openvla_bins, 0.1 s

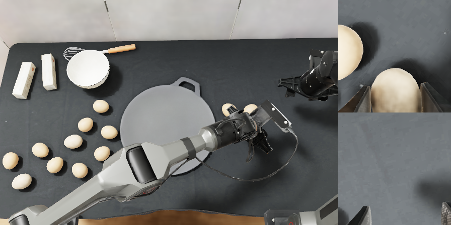R 380 -53 856, 3 23 97, 98 17 -7, 56. L 251 51 882, 39 8 92, 59 74 -32, 41. Camera 866, -2 -38 -92

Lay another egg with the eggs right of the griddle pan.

128 128 128 128 128 128 141 128 127 127 129 129 128 90
